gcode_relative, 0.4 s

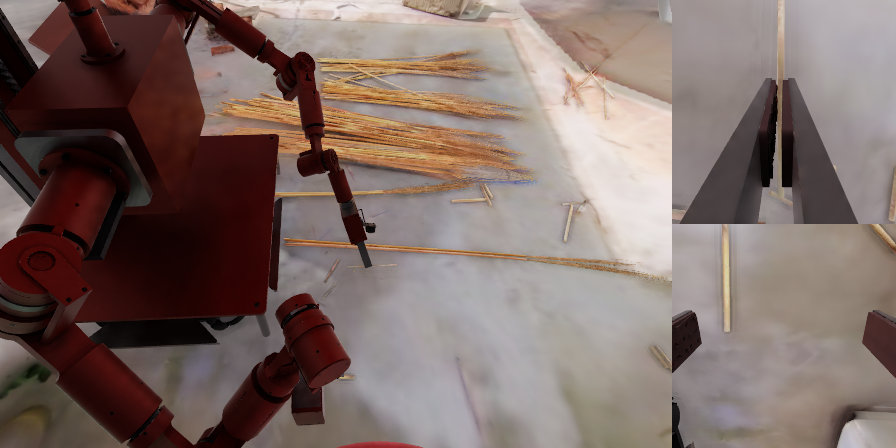R 322 -414 218, 3 -2 -100, 1 -100 2, 94. L 465 -44 66, 30 -51 -80, 0 -84 54, 3. Camera 352 -623 951, 3 63 -78, 100 -5 0

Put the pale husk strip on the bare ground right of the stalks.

T2 G91 G1 X-0.5 Y-62.5 Z-29.6 A-5.7 B-0.3 C8.5 S0.0
